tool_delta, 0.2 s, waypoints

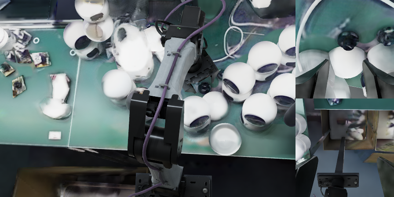R 617 749 254, 3 87 48, 100 0 -6, 87. L -39 1006 290, 5 100 0, 88 -4 48, 49. Camera 1060, -18 95 24, 98 18 0

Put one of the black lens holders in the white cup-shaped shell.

R500500500 L502507497495495501501
